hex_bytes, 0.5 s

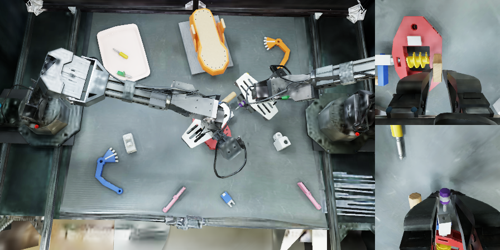R 188 900 335, -16 97 20, 64 25 -73, 13. L 56 856 227, 0 100 0, -75 0 -66, 14. Camera 937, 1 96 28, 100 -1 0

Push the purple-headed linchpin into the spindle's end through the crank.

7937F67FC81680B7EBFFF800800800800800800FFF
